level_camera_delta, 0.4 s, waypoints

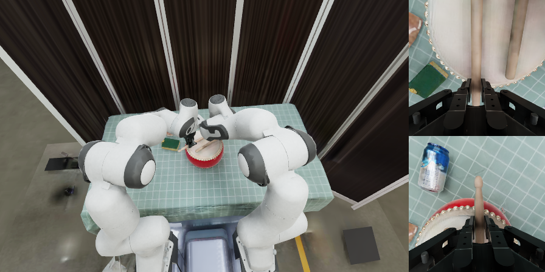R 67 986 669, 7 100 5, 56 1 -83, 15. L -110 988 618, -8 100 -5, 56 0 -83, 15. Camera 1152, -2 83 56, 100 2 0

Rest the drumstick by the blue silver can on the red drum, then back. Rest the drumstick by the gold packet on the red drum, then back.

R534465461500507500485 L449465426500503500485
